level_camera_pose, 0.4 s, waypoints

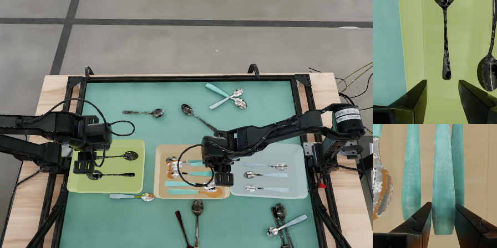R 83 981 292, -30 95 1, 3 0 100, 20. L -335 914 326, 2 99 12, 0 12 -99, 30. Camera 1016, -2 91 42, 100 2 0
R521745323470595501503500600020 L416729332502599512500512401030

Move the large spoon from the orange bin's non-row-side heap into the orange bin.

R521745323470595502503499600031 L416729331502599514500514401030
